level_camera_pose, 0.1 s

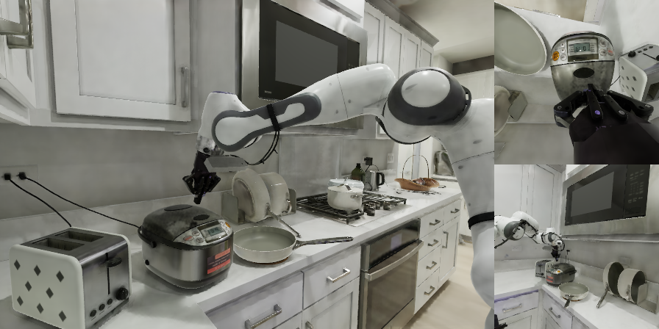R -158 181 759, -26 94 22, -71 -3 -71, 0. Camera 440, 0 9 100, 100 -1 0
R460545440474594522429497429000

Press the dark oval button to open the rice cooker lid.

R461546440478595522427499431000
